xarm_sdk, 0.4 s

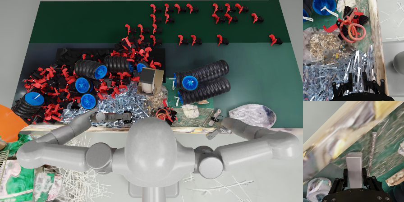R 268 -457 30, 30 3 -95, 59 78 21, 29. L 265 148 163, 16 -72 -68, -99 -7 -16, 20. Camera 31 0 1281, 30 2 -95, 1 -100 -1
right.set_servo_cartesian([268.2, -456.8, 30.4, 167.4, 12.5, 140.3])
right.set_gripper_position(347)
left.set_servo_cartesian([265.4, 148.3, 162.7, -167.1, -45.7, -95.4])
left.set_gripper_position(240)

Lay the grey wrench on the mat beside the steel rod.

right.set_servo_cartesian([267.4, -458.0, 27.7, 167.5, 12.5, 140.2])
right.set_gripper_position(546)
left.set_servo_cartesian([265.3, 148.2, 162.6, -167.0, -45.7, -95.6])
left.set_gripper_position(254)
